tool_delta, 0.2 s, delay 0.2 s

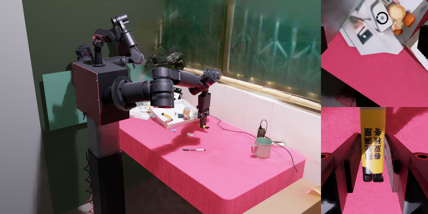R 285 811 1868, 0 100 3, 66 -3 75, 23. L -235 503 2192, 22 95 20, 95 -17 -25, 86. Camera 861, 0 34 94, 100 0 0

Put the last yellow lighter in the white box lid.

R635479484497513524495 L502498500500500500500
